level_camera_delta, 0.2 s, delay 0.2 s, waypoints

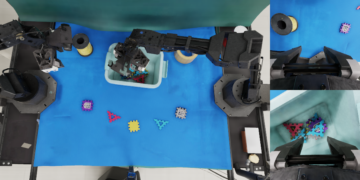R -9 745 278, -12 98 -14, -86 -4 51, 60. L -273 635 265, 20 98 2, 14 0 -99, 60. Camera 819, 2 98 21, 100 -2 0

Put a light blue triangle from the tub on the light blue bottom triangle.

R498512499498500494501 L500500500500501501501
